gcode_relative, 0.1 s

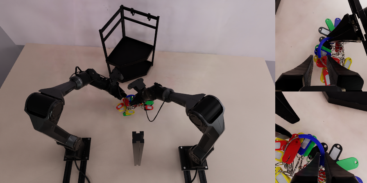R 277 6 80, 30 37 -88, 67 -74 -8, 7. L 281 84 111, 9 -61 -79, -79 -53 32, 25. Camera -162 -24 911, 50 3 -87, 8 -100 1

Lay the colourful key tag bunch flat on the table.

T1 G91 G1 X0.0 Y0.0 Z0.0 A0.0 B0.0 C0.0 S0.0
T2 G91 G1 X0.5 Y-5.0 Z-5.9 A0.0 B0.0 C0.0 S25.1
